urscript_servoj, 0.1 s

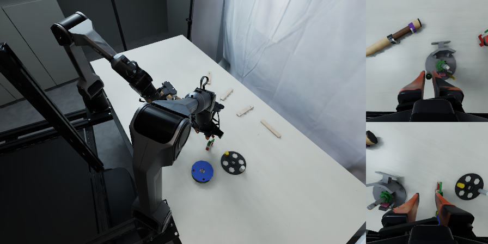R joints 31 104 -65 -1 49 13, 311 -125 80, 14 4 -99, 32 -95 1, 34. L joints -51 98 -57 20 45 -69, 225 43 87, 34 -1 -94, -5 -100 -1, 13. Camera 14 -423 688, 33 51 -79, 84 -54 1
servoj([0.5400, 1.8118, -1.1299, -0.0254, 0.8467, 0.2201]) # right
rq_move(168) # right
servoj([-0.8877, 1.7089, -0.9900, 0.3558, 0.7783, -1.2105]) # left
rq_move(222) # left

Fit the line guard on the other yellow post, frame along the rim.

servoj([0.4786, 1.7897, -1.0893, 0.0051, 0.8122, 0.1041]) # right
rq_move(167) # right
servoj([-0.9195, 1.7432, -1.0066, 0.3763, 0.7677, -1.2688]) # left
rq_move(255) # left
